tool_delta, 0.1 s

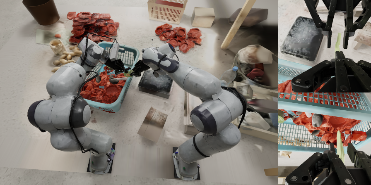R -56 810 680, -70 71 8, -11 0 -99, 30. L -97 797 682, 71 71 -3, -5 1 -100, 1. Camera 1167, -1 85 53, 100 1 0

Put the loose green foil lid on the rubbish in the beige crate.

R500502499500500500470 L500500500500500500499
